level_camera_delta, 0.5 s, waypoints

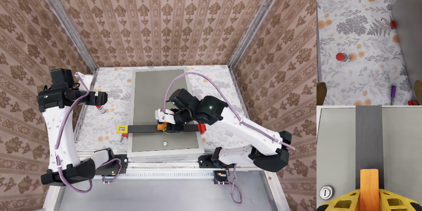R 12 578 222, -62 79 -3, -6 0 100, 16. L -325 540 368, 8 81 58, 99 0 -14, 92. Camera 845, -3 87 50, 100 3 0

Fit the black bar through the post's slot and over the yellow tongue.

R503511504501501495484 L500500500500500500501
